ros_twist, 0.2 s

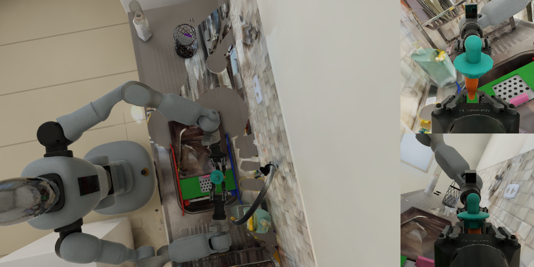R 618 -92 140, 17 99 1, 90 -15 41, 38. L 645 -85 95, 8 -90 -43, -88 14 -46, 21. Camera 537 16 1456, 3 9 -100, 98 -19 1

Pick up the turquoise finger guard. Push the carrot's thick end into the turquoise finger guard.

right_twist: {linear: {x: 0.000, y: 0.000, z: 0.000}, angular: {x: 0.00, y: 0.00, z: 0.00}}
right_gripper: {position: 0.000}
left_twist: {linear: {x: -0.011, y: 0.000, z: 0.018}, angular: {x: 0.00, y: 0.00, z: 0.00}}
left_gripper: {position: 0.000}
